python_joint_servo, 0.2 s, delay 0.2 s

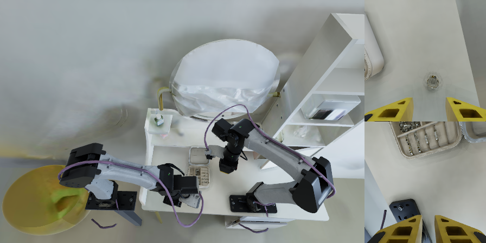R joints 41 73 59 -81 -11 -31, 112 -171 130, -19 9 -98, 93 -30 -21, 11. L joints -89 88 53 -43 -2 19, 11 13 54, 4 -22 -98, -95 29 -10, 30. Camera -191 19 896, 57 -1 -82, 2 -100 3
right.servo_j([0.719, 1.279, 1.035, -1.413, -0.193, -0.549])
right.gripper.move(0.011)
left.servo_j([-1.554, 1.541, 0.930, -0.745, -0.031, 0.329])
left.gripper.move(0.030)

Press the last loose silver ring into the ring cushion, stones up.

right.servo_j([0.712, 1.268, 1.033, -1.436, -0.225, -0.551])
right.gripper.move(0.012)
left.servo_j([-1.517, 1.565, 0.877, -0.651, 0.048, 0.309])
left.gripper.move(0.032)
